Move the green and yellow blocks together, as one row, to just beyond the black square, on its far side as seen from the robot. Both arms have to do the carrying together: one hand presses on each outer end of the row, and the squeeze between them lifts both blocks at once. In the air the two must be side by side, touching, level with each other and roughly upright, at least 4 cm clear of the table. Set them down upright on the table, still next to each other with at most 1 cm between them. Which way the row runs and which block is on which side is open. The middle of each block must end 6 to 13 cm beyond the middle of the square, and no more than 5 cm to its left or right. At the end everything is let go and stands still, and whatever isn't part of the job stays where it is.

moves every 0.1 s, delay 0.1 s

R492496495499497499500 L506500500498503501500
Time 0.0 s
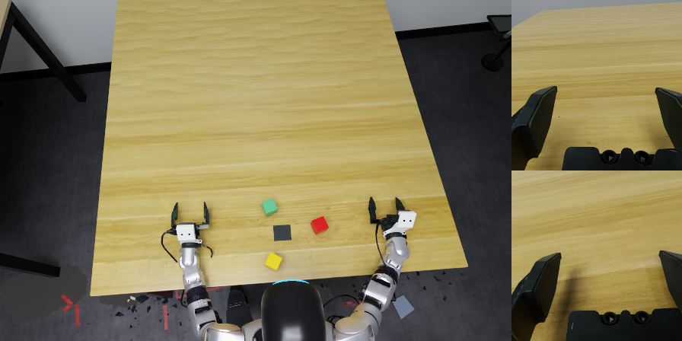C566 R600765341496517599599513501082e576739261 L444756335495500600600507505082e461749246

R483492491498494498500 L512499500496507502500
R471485487497490498500 L519499499494511503500
R464479487498488498500 L522499499493512503500
R465472488500488497500 L523499499493512502500
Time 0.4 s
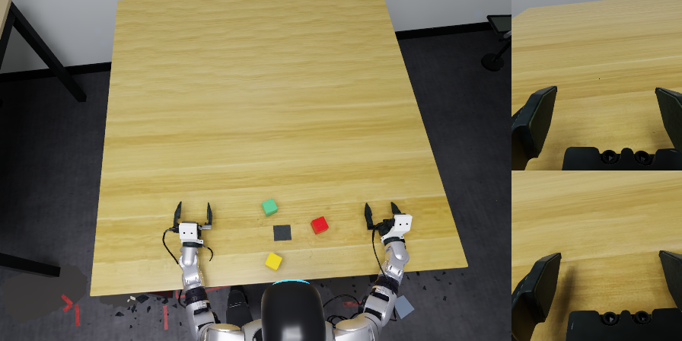C566 R593764335488523597599510510082e576743252 L449756335505506600599511495082e459749245

R465473488500488497500 L523498499493513502500
R465476485499488496500 L523498499493513503500
R468477485499488496500 L522500498493512503500
R467479484498488496500 L523500498493512502500
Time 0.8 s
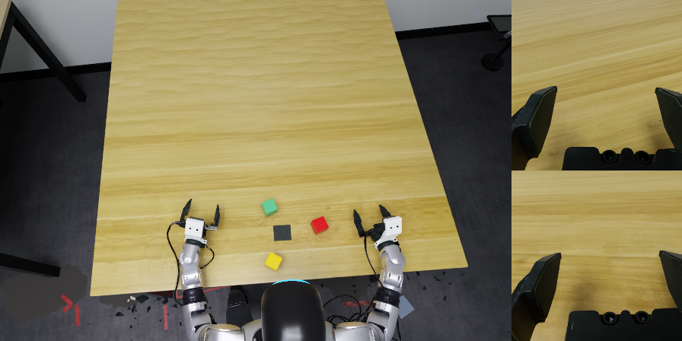C566 R580758330475527593597506524082e578744243 L457755335519514597597513479082e456748245

R466482482498488496500 L523499498492513502500
R467485482498489496500 L522498499493512502500
R466488481498488496500 L523498499493512502500
R466491481497487496500 L523498499493513502500
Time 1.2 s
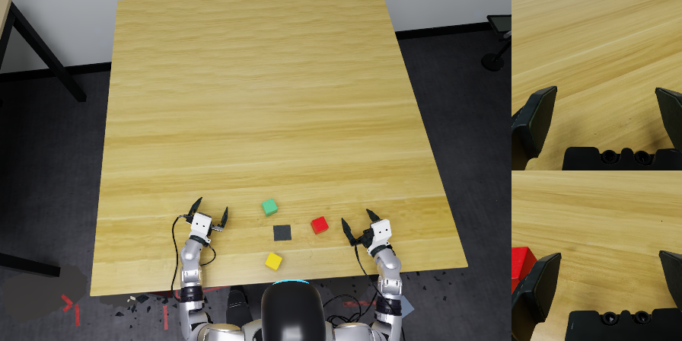C566 R568754323463532587593503538082e580743238 L465755335533523592592514463082e454746247

R467493481497488496500 L521498498493512503500
R467494481497488496500 L521499498492512503500
R466496480497488496500 L522499498492512503500
R468497480497488496500 L521499498493512502500
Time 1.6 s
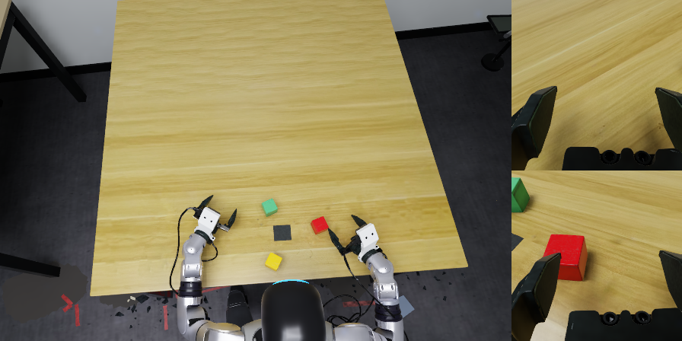C566 R556753316452538579586501552082e581742235 L473754335546532583584514448082e452743250

R467497480497488496500 L521499498492512502500
R467498479497488495500 L521498498492512502500
R467499479497488496500 L520499498492511503500
R467499479496488496500 L520501497492512502500
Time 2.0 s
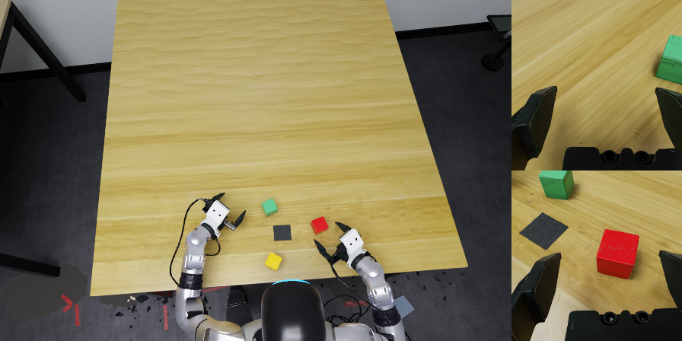C566 R544752309443543570577499564082e582741236 L481754334556540572575512435082e451740256

R466499479496488496500 L520500498492512503500
R467499480496488495500 L518500499492511503500
R467501479496488495500 L519500498492511503500
R467501478495488495500 L519500498492511503500
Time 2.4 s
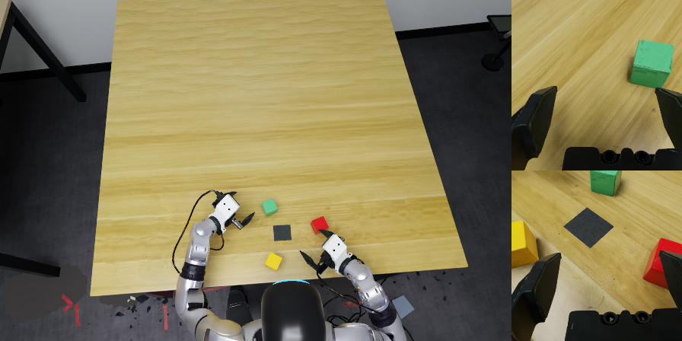C566 R532752302436549559566498575082e582741239 L489753333565548559563509423082e452736262

R468502478495489496500 L518500499492511503500
R471502480495490496500 L515500499493510503500
R475503482496491497500e497499519 L513500499494508502500
R479503484496492497500e498497518 L511500500495507502500
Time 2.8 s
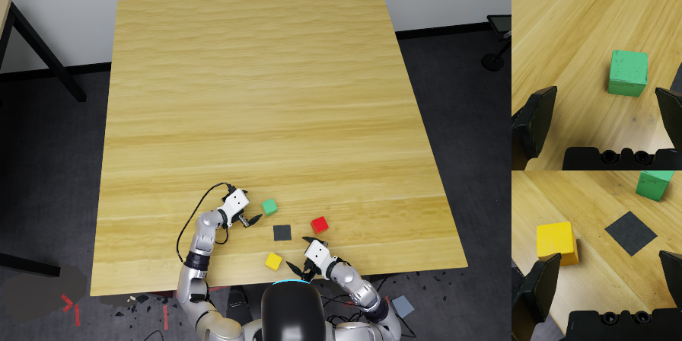C566 R522752295431555548556498583082e580742246 L496753333571554545552504415082e454733268

R483503486496493498500 L509499501496505502500
R485501490497495499500 L507499501497504501500
R489501493498496499500 L505498501498503501500
R492500494498497499500e501495509 L504497502498502500500
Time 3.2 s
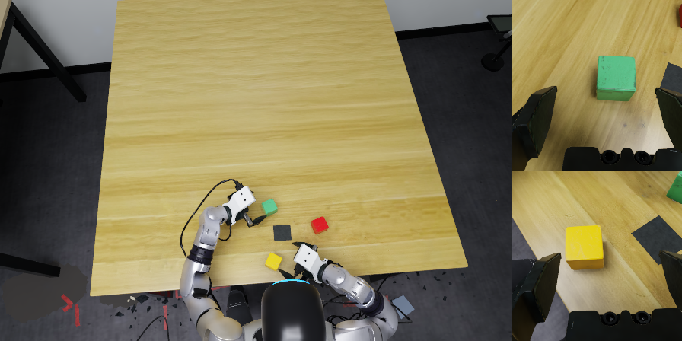C566 R516752291429558541549499587082e579741251 L499754332572558538546501411082e455731271

R493500495e505492508 L504496503499502500500
R492500495498498500500 L504496502
R491499496498498501500 L503496503499502500500
R493499497498498500500 L504495503
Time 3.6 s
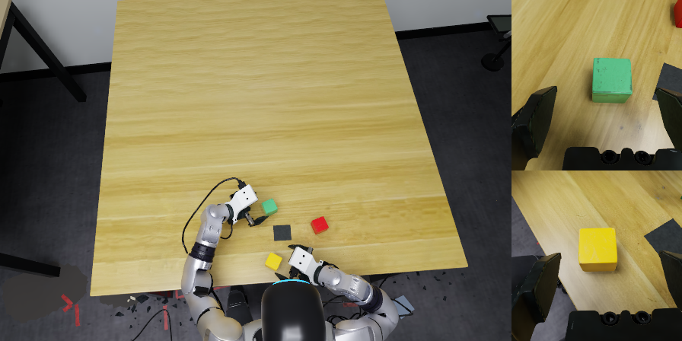C566 R513752289429559538546499589082e579740254 L501754332573559534543499410082e456730272

R496500498e502496505 L503495503
Re505495502 L501496502
L500495503
R499498503 L500495503
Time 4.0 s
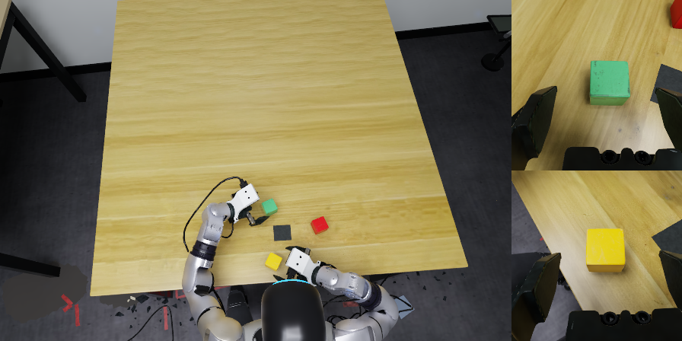C566 R512753288429560535544500590082e579739256 L501754332573559533542498409082e457730273

R501498503 L500495503
R501498504 L500495503
R501498503 L500496503
R501499502 L499497502
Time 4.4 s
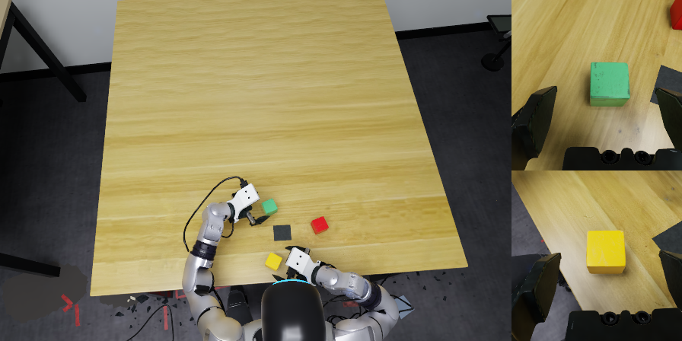C566 R512753289429560536545500589082e579739256 L501753332573559533542499409082e457730273

L499498502
hold
hold
hold
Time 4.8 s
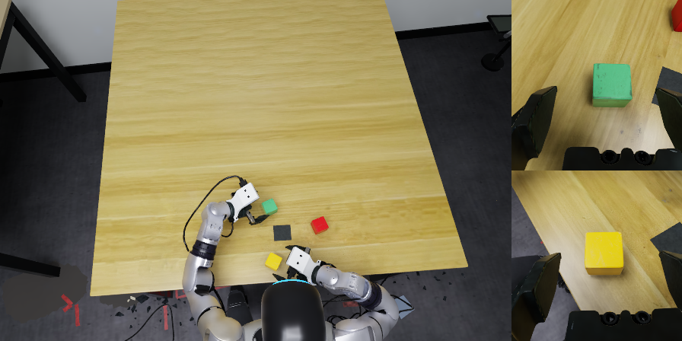C566 R512752289428560536545500589082e579739256 L501753333573559534543499410082e457730273

hold
R496507501 L506506499500501500500
R492513501 L511512499
R488524503500501500487 L516524500500502501488
R485530505501501500487 L516533501500501502488
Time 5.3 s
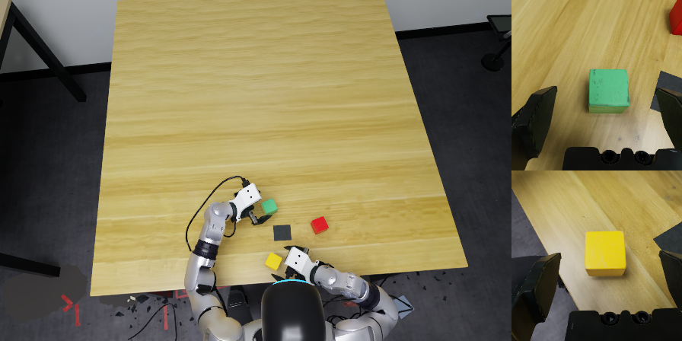C566 R511756289429560536546501589077e579740255 L505755333575558533541498409077e459731274

R488522504501500500492 L511526501500501501493
R490515503501500500495 L507520502500500501495
R491512502 L506518502500500501495
R492509502e498500503 L506515501
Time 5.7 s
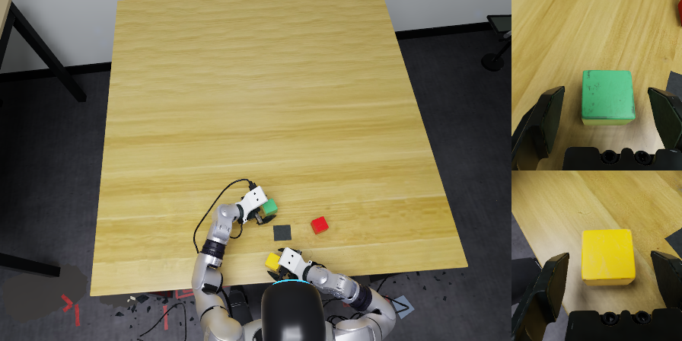C566 R507763291429560537547501588066e577742254 L508763333575558533541498409067e463733274

R494506501e500498503 L503509501
R496502499501499501463 L501504500500500501462
R497500498500499501463 L502503499500501501462
R498499499500499501475 L502502499500501501476
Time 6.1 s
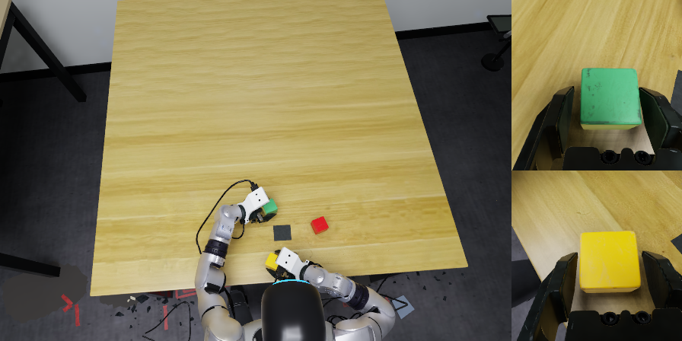C566 R506765291429560537547501588040e577742254 L509765334574558533541499409040e464733274

R499499499500499500490 L502502499500501501490
R499499499500499500489 L502502499500501501490
R499499499501499500489 L501502498499501501490
R499492499 L501495498
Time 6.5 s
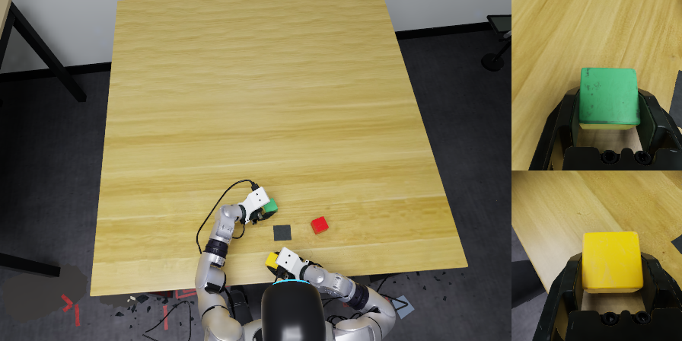C566 R506765291429560537547500588040e577741255 L509765334574559533541499409040e464733275

R499485499 L500488499
R499473500 L500475500
R499466500 L500466500
R499476498 L501474500
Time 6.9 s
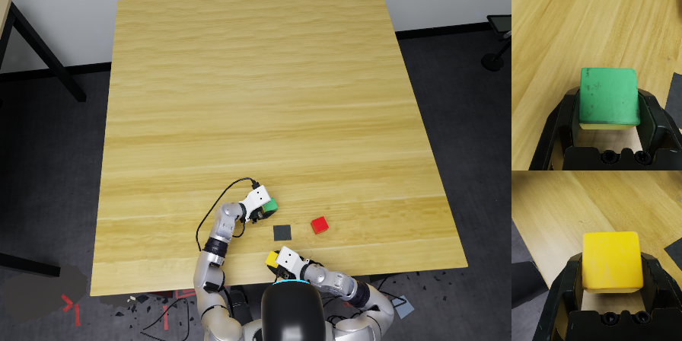C566 R506758291429559538546499589040e576741257 L509759334573561532541500409040e463732275

R501490497 L501486499
R501499499 L501495500
L501495500
L500496501
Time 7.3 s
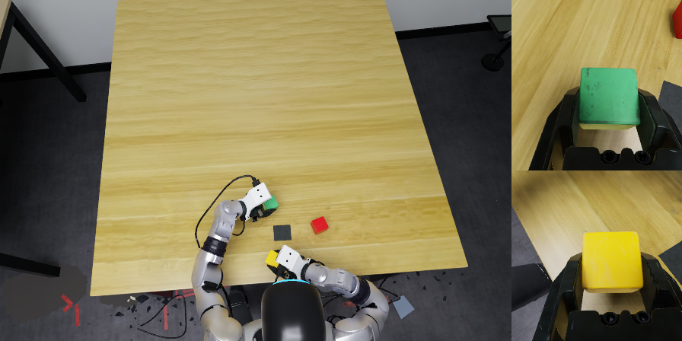C566 R506755291429560537546500589040e574741259 L509757334573561532541499409040e463730276

L500496501
L500497501
L500498501
hold
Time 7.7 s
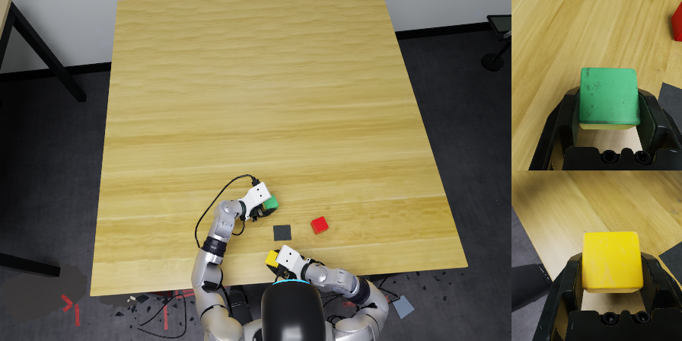C566 R506755291429559537546500589040e574741260 L509756334573560532541499409040e463730276

hold
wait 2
R500501508499496500490 L494501494501503500490
R499502516499491500490 L488502488501506500490
R499505527500486499490 L480504479501512500490
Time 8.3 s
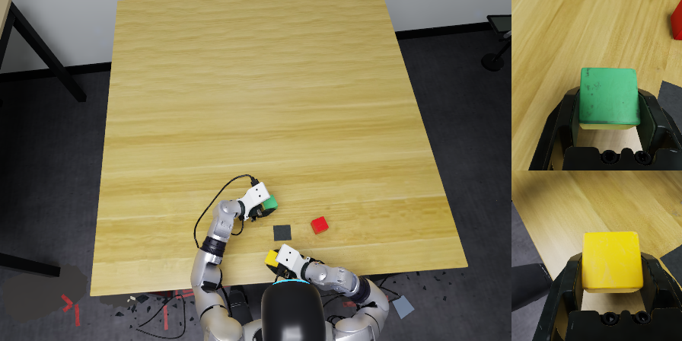C566 R506755293427560533541501591040e575739262 L507756333574560531539499408040e461730275

R497507533500483500490 L478504473500516499490
R499507527501487500490 L482503479500513499490
R500508527500486500490 L482504477500514499490
R500507529500483499490 L478506474500516499490
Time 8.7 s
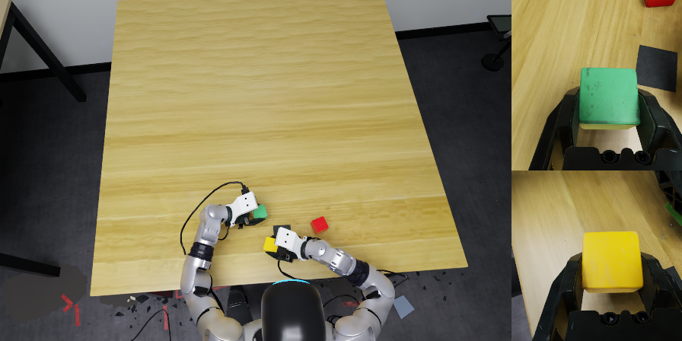C566 R504757301421559517523502597040e575732269 L500757325578559518523499403040e455730271

R501504528502486499490 L479506478500512500490
R500511527501486499490 L486509481500511499490
R497513529500484500490 L489515481500511499490
R495517526501487499490 L493519486500508500490
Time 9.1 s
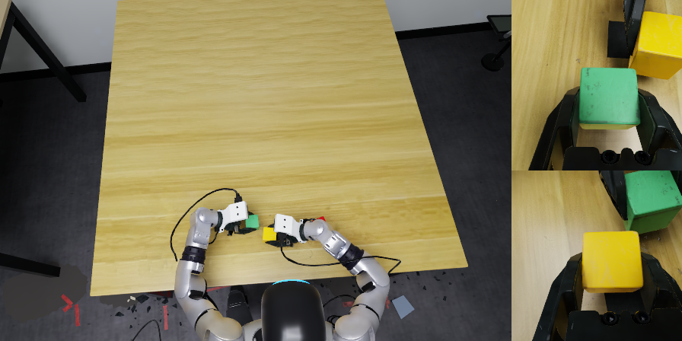C566 R501759311419558501503502600040e570729275 L494760317581559506508500400040e453730269

R497522516501493498490 L498519492499504500490e500500500
R502517507 L501515496e500498501
R501507505 L500510497
R502501504502500500518 L500506498499500500518
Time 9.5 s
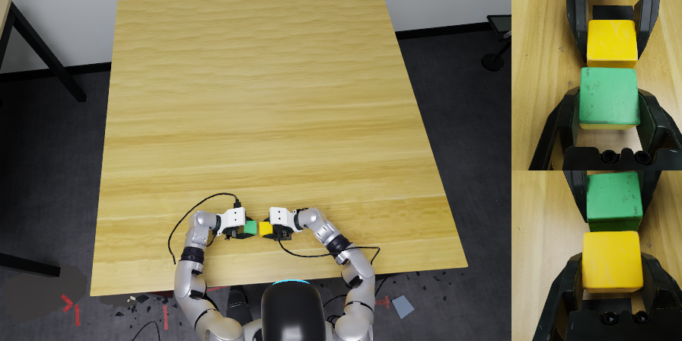C566 R500765314419559497497502600040e563729278 L494764315581559502503499400040e452730269

R501500503501500500518 L499504499500500501518
R501499502501500500513 L499503499500499501513
R501498502 L499503499
R500498501 L499503499
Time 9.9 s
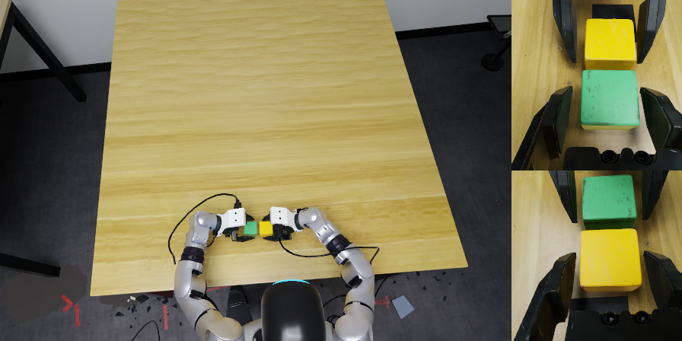C566 R501766315420559497498502600056e563729279 L494764315581559503503500400056e452730269

R500498501 L499503499
R500498501 L499502499
R511495502 L489499499
R520493502 L481495499
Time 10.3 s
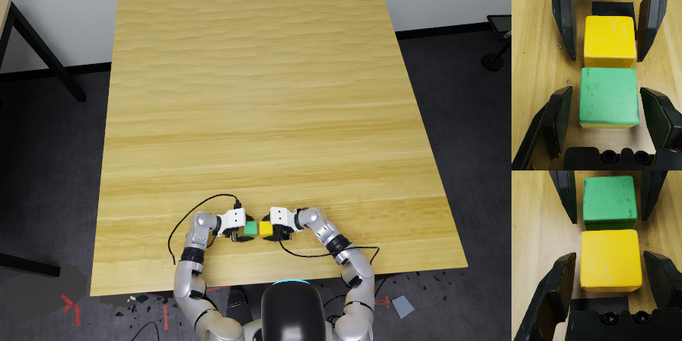C566 R502765315420560497497502600056e564729278 L493765315580560503504499400056e452730268

R522492502 L478493499
R516492499500504500500 L481493501500496499500
R513493499499507499500 L485494501501493498500
R510494499499509499500 L488495501501491498500
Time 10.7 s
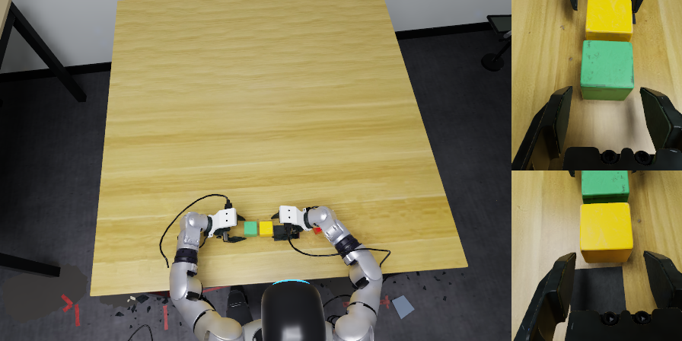C566 R509763315421562500501501600056e568728277 L486764314580560505508498400056e449729267

R508494500499508499500 L492494502501492499500e487493491
R507495500499507499500 L493493502501493499500e489491493
R506495501499512498482 L495497500500489499482
R504496501498518496482 L498499500500484498482
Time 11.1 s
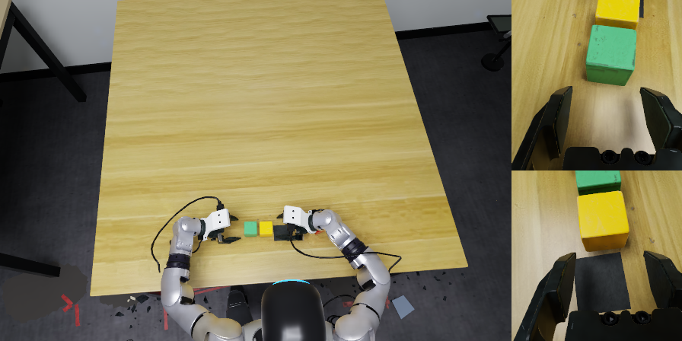C566 R512762316423564508511501599050e573727275 L482763315579559514519499402049e445727262

R504496500498521495470 L498498501501480499470
R503496500498522494479 L499494504502479498479
R505496500498522494469 L499493504502479498470
R505496500497522494479 L498493505502478499480
